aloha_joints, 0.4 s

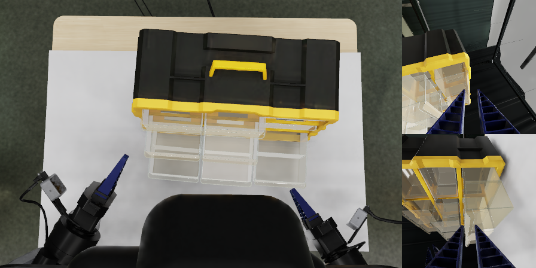R joints 15 -39 49 -59 -23 -71 -1, 179 -215 102, 88 46 -9, -7 -6 -100, 21. L joints 14 52 -55 -99 36 -67 28, 233 145 283, 83 -49 28, -31 2 95, 22. Camera 134 -5 1233, 16 0 -99, 0 -100 0
[0.249, 0.900, -0.961, -1.722, 0.627, -1.164, 0.487, 0.21, 0.257, -0.676, 0.849, -1.023, -0.396, -1.245, -0.012, 0.20]

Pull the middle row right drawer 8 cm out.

[0.249, 0.900, -0.961, -1.722, 0.627, -1.164, 0.487, 0.22, 0.334, -0.753, 0.832, -1.195, -0.404, -1.193, -0.045, 0.21]
